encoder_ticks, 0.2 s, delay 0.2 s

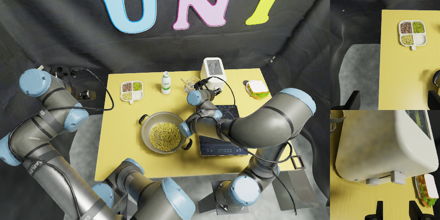R joints -55 -106 -127 -31 38 18, 584 -322 116, 52 -62 -59, 0 -69 72, 38. L joints -45 -55 -110 -86 72 40, 376 372 414, 47 -1 -88, 2 -100 2, 88. Camera -107 42 1086, 52 -3 -86, -5 -100 0
1417,839,604,1692,2479,2258,38,1539,1427,793,1073,2864,2504,88

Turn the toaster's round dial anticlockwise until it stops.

1357,1058,617,1589,2662,2224,38,1539,1427,793,1073,2864,2504,88
